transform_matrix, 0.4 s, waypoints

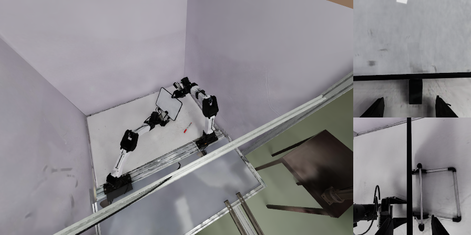R 451 -291 207, 43 57 -70, 21 -82 -53, 46. L 372 -161 17, 22 -80 -56, -97 -26 0, 62. Camera -273 36 1136, 47 -23 -85, -43 -90 0
right matrix: 0.878 0.215 0.428 0.451 -0.077 -0.819 0.568 -0.291 0.472 -0.532 -0.703 0.207; gripper: 0.046
left matrix: 0.144 -0.965 0.217 0.372 -0.543 -0.261 -0.798 -0.161 0.827 -0.003 -0.562 0.017; gripper: 0.062

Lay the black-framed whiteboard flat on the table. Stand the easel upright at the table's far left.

right matrix: 0.867 0.199 0.457 0.477 -0.098 -0.831 0.548 -0.270 0.489 -0.520 -0.700 0.179; gripper: 0.045
left matrix: 0.158 -0.963 0.218 0.377 -0.548 -0.269 -0.792 -0.186 0.821 0.006 -0.570 0.010; gripper: 0.061
